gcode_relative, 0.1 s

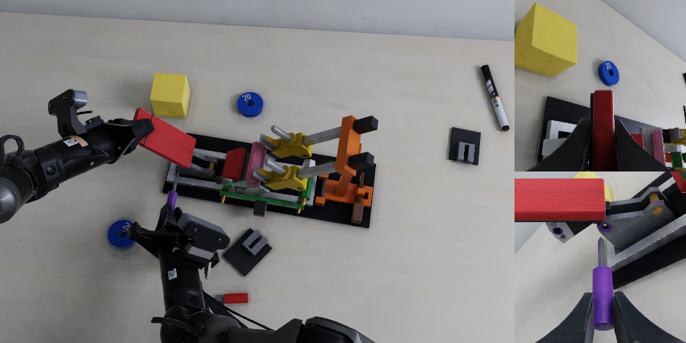R 301 161 59, 88 31 -36, -4 -72 -70, 14. L 415 219 140, 67 -54 -51, -3 -71 71, 14. Camera -1 -14 951, 40 4 -91, 10 -99 0

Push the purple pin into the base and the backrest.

T1 G91 G1 X2.4 Y0.5 Z-1.7 A0.3 B-0.4 C-0.4 S0.0
T2 G91 G1 X0.0 Y0.0 Z0.0 A-0.1 B0.1 C-0.2 S0.0
